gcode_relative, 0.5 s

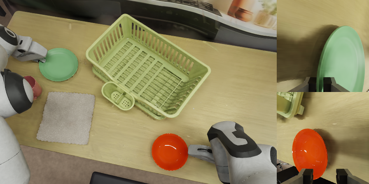R 301 -241 109, 0 55 -84, 0 -84 -55, 31. L 589 533 40, 3 -53 -85, 1 -85 53, 8. Camera 154 -38 1016, 36 8 -93, 22 -98 0

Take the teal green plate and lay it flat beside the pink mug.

T1 G91 G1 X0.4 Y-0.2 Z0.1 A0.0 B0.0 C0.0 S33.3
T2 G91 G1 X-0.3 Y2.6 Z-8.7 A4.5 B0.2 C0.0 S0.0
